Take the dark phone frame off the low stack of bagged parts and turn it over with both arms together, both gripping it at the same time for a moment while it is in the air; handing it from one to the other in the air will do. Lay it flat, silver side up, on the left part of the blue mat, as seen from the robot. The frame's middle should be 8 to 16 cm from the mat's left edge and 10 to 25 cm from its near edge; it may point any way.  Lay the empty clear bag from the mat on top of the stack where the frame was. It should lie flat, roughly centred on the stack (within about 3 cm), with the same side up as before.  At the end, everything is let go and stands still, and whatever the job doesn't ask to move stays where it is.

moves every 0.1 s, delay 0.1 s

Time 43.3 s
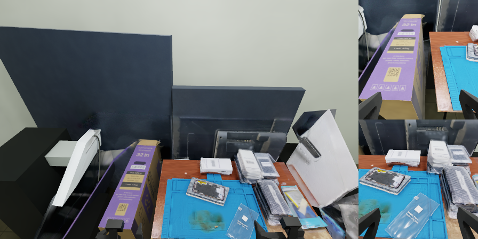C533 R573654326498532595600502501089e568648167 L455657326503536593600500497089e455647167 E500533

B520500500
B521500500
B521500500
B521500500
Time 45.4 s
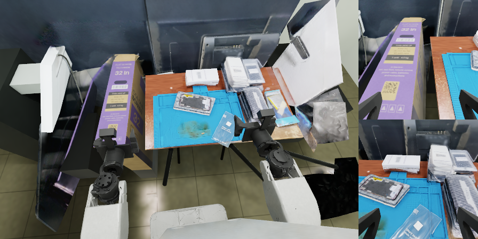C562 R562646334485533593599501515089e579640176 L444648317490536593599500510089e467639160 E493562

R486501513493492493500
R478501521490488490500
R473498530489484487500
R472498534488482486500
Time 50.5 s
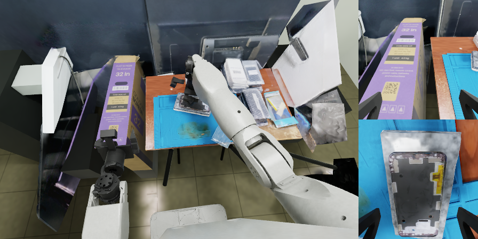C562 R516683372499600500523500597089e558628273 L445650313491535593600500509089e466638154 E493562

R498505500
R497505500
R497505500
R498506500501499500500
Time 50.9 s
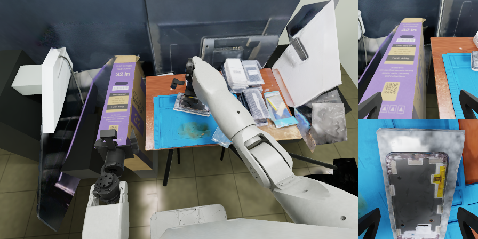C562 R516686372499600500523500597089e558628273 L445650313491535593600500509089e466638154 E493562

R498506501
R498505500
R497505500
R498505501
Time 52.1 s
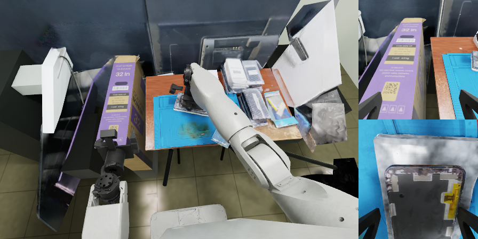C562 R515693371498600499521501598089e557628272 L445650313491535593600500509089e466638154 E493562

R501502502
R501502502
R501502503
R501503502
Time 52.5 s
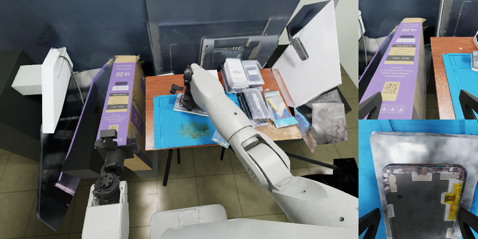C562 R515694372499600500522500598089e556628272 L445650313491535593600500509089e466638154 E493562

R500503502
R501504501
R500500500
R500500500
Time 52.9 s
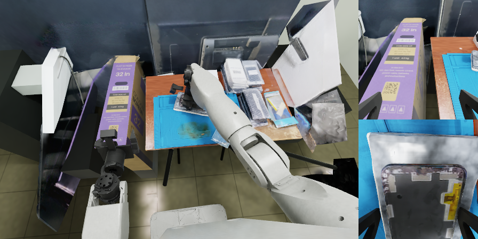C562 R515694373499600500522500598089e556628273 L445650313491535593600500509089e466638154 E493562

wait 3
R500501499500500500495
R500500499500500500495
R500500498499500500492
R500500496499500500492
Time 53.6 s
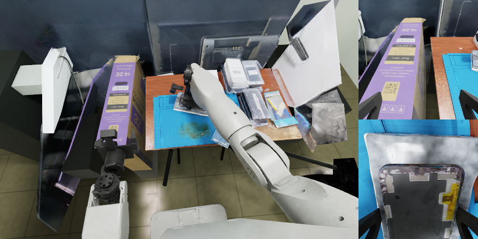C562 R515694373499600501522499598084e556628273 L445650313491535593600500509089e466638154 E493562

R500499497499500500492
R500499498500500500492
R500499498500500500492 L505500503501505499500
R501499499500500500492 L509501505502509499500e479499500
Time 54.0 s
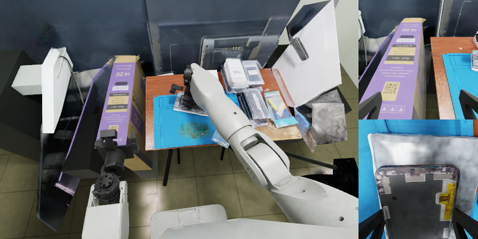C562 R515694372499600501522500598075e556628273 L446650313492535593600500508089e465638154 E493562

R501496499500500500492 L515502509503515498500
R500493499500500500495 L519503511504520498500
R500485499500500500495 L522502514505523497500
R500476502501500500506 L522502515505523497500
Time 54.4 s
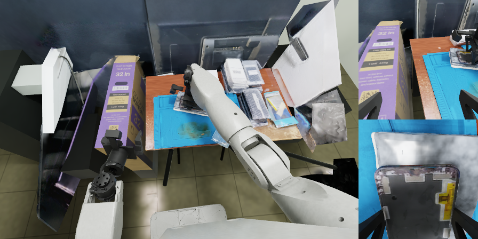C562 R515694371499600500522501598074e557629272 L453652315515531594599495486089e454638156 E493562

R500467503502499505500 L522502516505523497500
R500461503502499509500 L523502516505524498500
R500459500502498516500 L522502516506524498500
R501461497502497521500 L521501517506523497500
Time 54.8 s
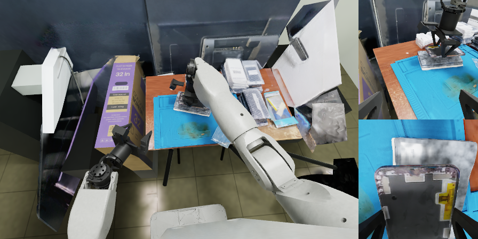C562 R514683370489599500520502598074e561630270 L465655320548523585588492453089e440639165 E493562

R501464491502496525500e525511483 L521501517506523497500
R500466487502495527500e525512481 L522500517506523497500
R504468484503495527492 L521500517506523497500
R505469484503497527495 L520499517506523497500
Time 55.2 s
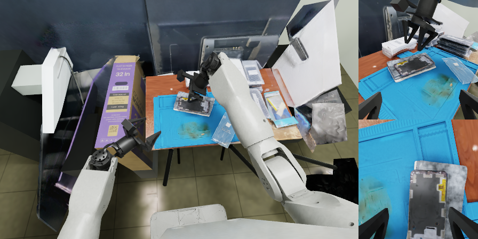C562 R513669366454589499512507599068e568635264 L476657324575514565566492426089e430641179 E493562

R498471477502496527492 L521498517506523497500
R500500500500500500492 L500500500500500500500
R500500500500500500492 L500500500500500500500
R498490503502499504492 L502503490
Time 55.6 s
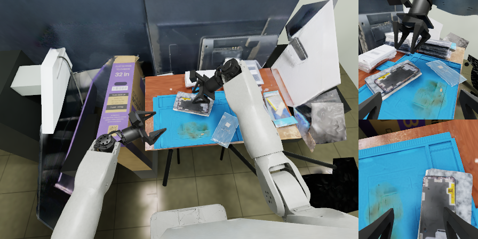C562 R515667360437578498508510599055e570639256 L481657328586508550550495414089e426641193 E493562

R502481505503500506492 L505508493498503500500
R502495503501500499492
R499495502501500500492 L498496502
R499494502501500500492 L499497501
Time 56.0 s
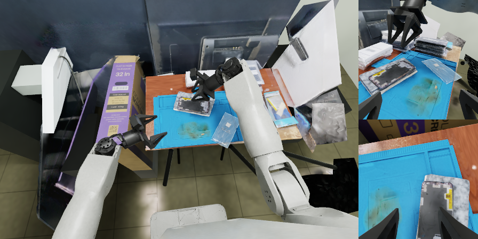C562 R515663361434575499508508599044e570639257 L483659325588509547548492413089e426641191 E493562

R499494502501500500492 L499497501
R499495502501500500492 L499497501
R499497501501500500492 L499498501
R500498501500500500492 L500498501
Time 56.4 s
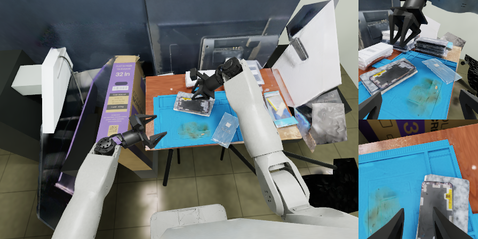C562 R515663361434575499508508599031e570639257 L482659325587509548548493413089e426641191 E493562

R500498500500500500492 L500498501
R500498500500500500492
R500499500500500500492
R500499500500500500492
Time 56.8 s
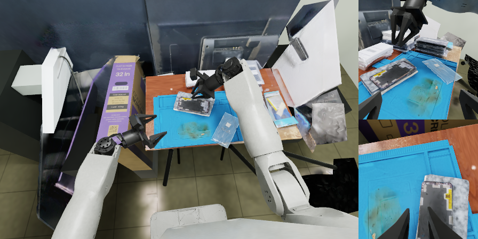C562 R515663361434575499508508599019e570639257 L482659325587509548548493413089e426641191 E493562

R500499500500500500492
R500498500500500500494
R500499500500500500495
R500499500500500500495
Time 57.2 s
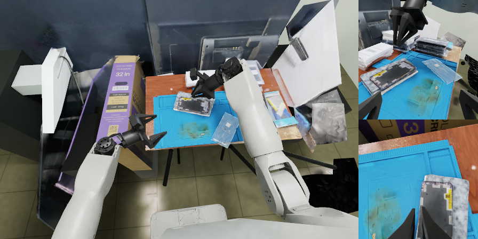C562 R515663361434575499508508599006e570639257 L482659325587509548548493413089e426641191 E493562

hold
hold
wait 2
R500500502500500497540
R500502504500501495540
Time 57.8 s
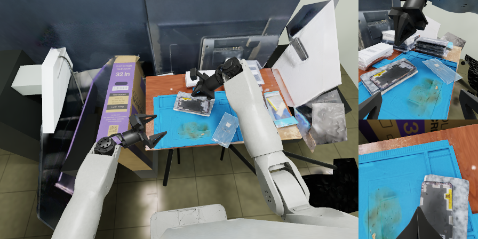C562 R515663361434575499508508599005e570638257 L482659325587509548548493413089e426641191 E493562

R498507509500501488540
R499511514500502482540e516487523
R499515517500503477540e517483530
R505517520501503473534
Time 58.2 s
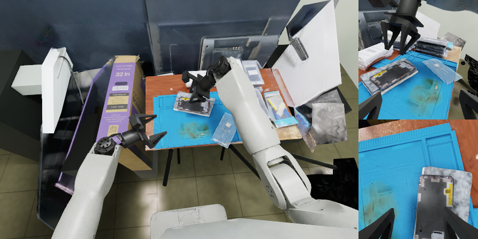C562 R512669363450587498510508599064e571636262 L482659325587509548548493413089e426641191 E493562

R509520520501504472517
R503521514500504473507
R499520508500503478500
R497518505500502483500
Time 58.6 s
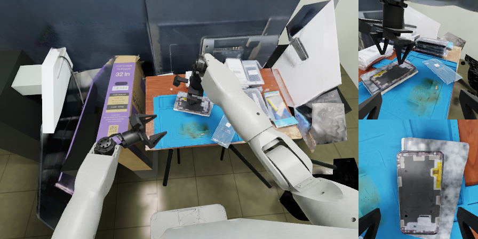C562 R515678369487599501517501598088e571630272 L482659325587509548548493413089e426641191 E493562

R498512504499501490500
R500508502499501495500
R500502501
hold
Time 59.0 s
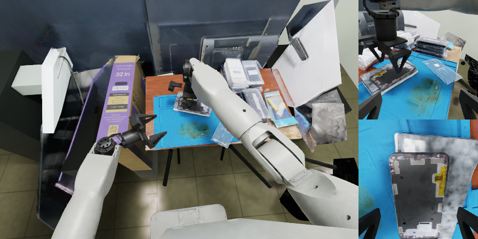C562 R514684369500600500518500598089e567627275 L482659325587509548548493413089e426641191 E493562

R500498501
R500497501
R500498501
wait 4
R500502500
R499504500
R499506500
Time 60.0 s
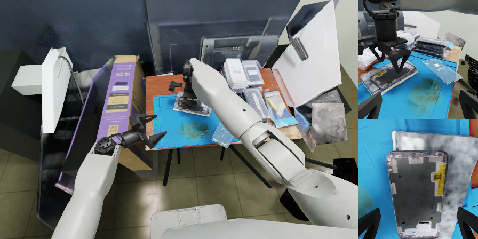C562 R515685370501600500519500598089e567627275 L482659325587509548548493413089e426641191 E493562

R497506500499499501500
R496506500
R497505500
R497504501e491501496
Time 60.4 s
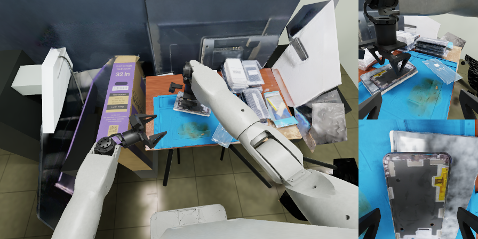C562 R514688370500600499518501598089e565627275 L482659325587509548548493413089e426641191 E493562

R497505500e490501496
R496506499
R497507497
R499508498
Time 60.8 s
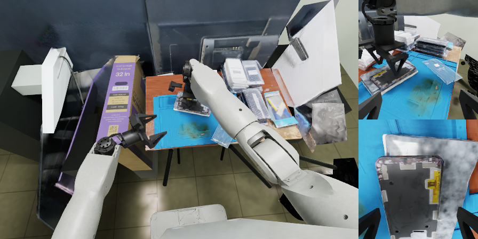C562 R514688372500600500519500598089e563627275 L482659325587509548548493413089e426641191 E493562

R499506498
R498505498
R498503498
R499503498
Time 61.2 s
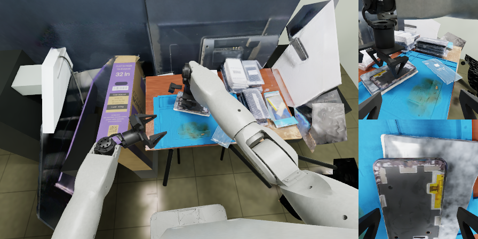C562 R514690371500600500518500598089e562627275 L482659325587509548548493413089e426641191 E493562

R499504499
R499505499
R499505498
R498503498
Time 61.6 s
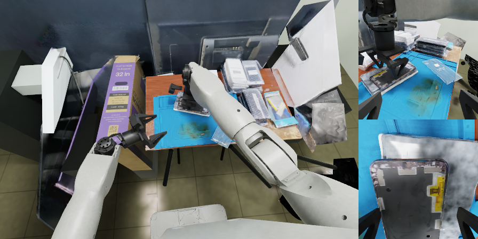C562 R514692371500600500518500598089e561627275 L482659325587509548548493413089e426641191 E493562

R499504498
R499505498e493501496
R499505498e493501496
R498506497
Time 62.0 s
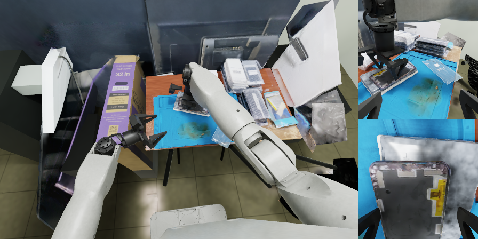C562 R514692372499600500519500598089e560627275 L482659325587509548548493413089e426641191 E493562

R499507497
R500507497
R500507498
R500507498
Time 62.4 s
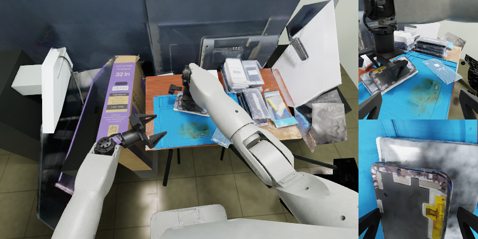C562 R513694372499600500519500598089e559627274 L482659325587509548548493413089e426641191 E493562

R500507498
R500500500
R500500500
hold
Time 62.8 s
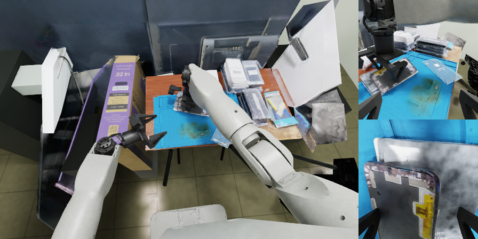C562 R513694372500600500519500598089e559627274 L482659325587509548548493413089e426641191 E493562

R500502499
R500501498
R501498498
R501495498
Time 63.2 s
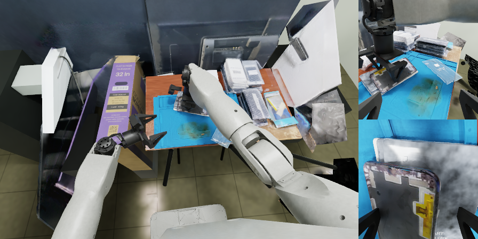C562 R513694372500600500519500598089e559627275 L482659325587509548548493413089e426641191 E493562

R500491499
R500488499
R501488501
R501489501
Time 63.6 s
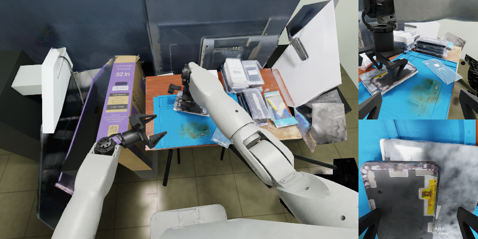C562 R513692372499600500518500598089e559627275 L482659325587509548548493413089e426641191 E493562

R501492500
R500495500
R500497500
R500498500
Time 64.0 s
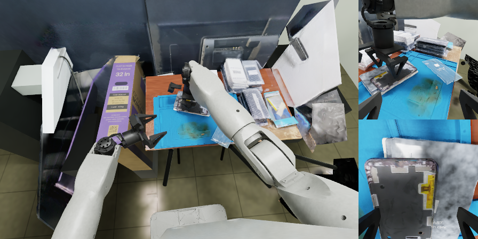C562 R513690372499600500518500598089e560627275 L482659325587509548548493413089e426641191 E493562

R500498500
R500498500
R500498500
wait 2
R499499497
R498499494
R498499495
R499501493500501500500
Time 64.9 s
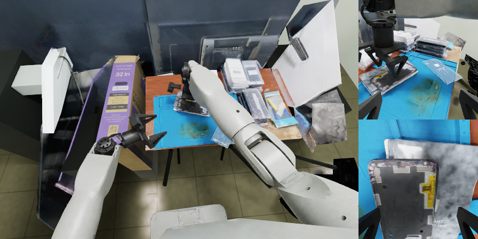C562 R512689371499600500518500598089e560628274 L482659325587509548548493413089e426641191 E493562

R499501492
R499501491
R499501494
R499500497
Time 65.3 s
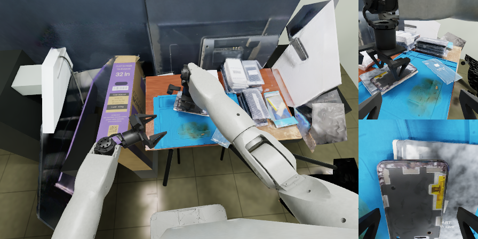C562 R512690368499600500519500598089e561629272 L482659325587509548548493413089e426641191 E493562

R500499498
Re495501496
Re495500497
R498501498
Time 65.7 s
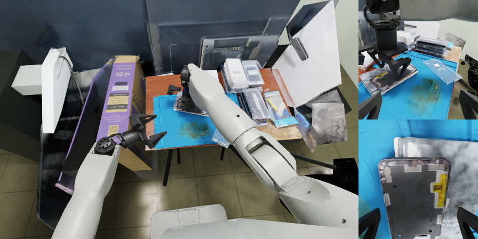C562 R513690368500600501520499598089e561630272 L482659325587509548548493413089e426641191 E493562

R497500499
R497499499
hold
hold
